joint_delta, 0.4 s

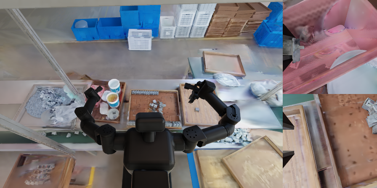R joints -78 -72 80 -96 -14 39 81, 443 -398 216, -7 22 -97, 95 -27 -13, 39. L joints -59 52 -66 -57 6 49 -39, 543 576 75, 28 29 -91, -58 -71 -41, 25. Camera -198 20 1274, 56 3 -83, 1 -100 -2

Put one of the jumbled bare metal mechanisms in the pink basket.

R500500500500500500500499 L512473503554503467517491
